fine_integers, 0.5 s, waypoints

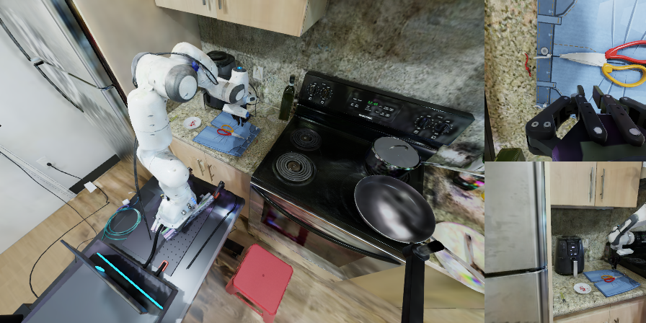R 542 -74 85, 0 0 -100, -1 100 0, 22. Camera -260 -488 881, 54 27 -80, 44 -90 -1
54218,-7415,8518,-104,31377,43,2171

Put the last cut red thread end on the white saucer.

52751,-19161,8221,-2598,31305,76,2167
